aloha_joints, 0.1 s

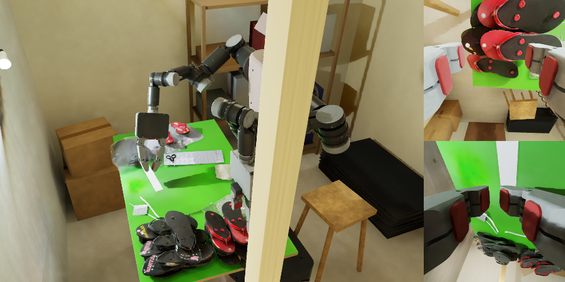R joints -33 101 -137 54 43 -73 -47, 573 -72 71, 22 45 -87, -97 4 -23, 23. L joints -157 -118 73 -90 54 148 26, 330 427 167, -4 0 -100, 1 -100 0, 106. Camera 746 1242 1120, -28 -78 -56, -94 34 0
[-2.740, -2.054, 1.280, -1.576, 0.941, 2.584, 0.460, 1.00, -0.576, 1.760, -2.398, 0.937, 0.757, -1.275, -0.825, 0.22]

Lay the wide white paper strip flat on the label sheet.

[-2.740, -2.054, 1.280, -1.576, 0.941, 2.584, 0.460, 1.00, -0.589, 1.754, -2.395, 0.941, 0.757, -1.265, -0.832, 0.27]
